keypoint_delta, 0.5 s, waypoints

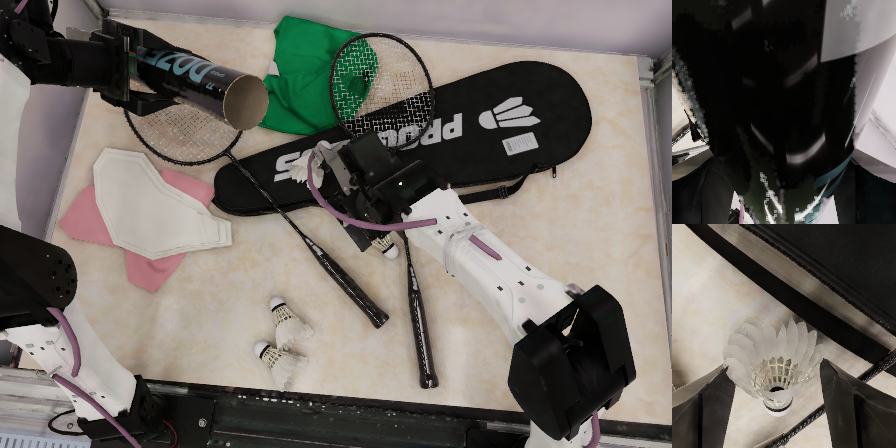R 68 735 190, -18 96 21, 76 0 64, 60. L -229 554 369, 64 67 38, 18 -61 77, 62. Camera 771, 0 97 25, 100 0 0

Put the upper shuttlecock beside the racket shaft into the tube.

R499499499509500509493499496 L500500500493525468507475532
